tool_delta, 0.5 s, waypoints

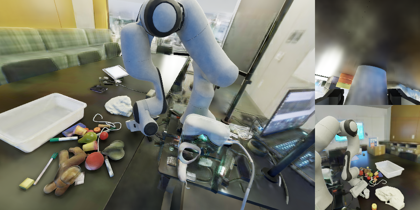R -39 549 671, -24 48 84, -91 20 -37, 51. Camera 587, 8 54 84, 99 -14 0

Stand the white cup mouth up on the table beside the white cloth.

R499500497501500500527
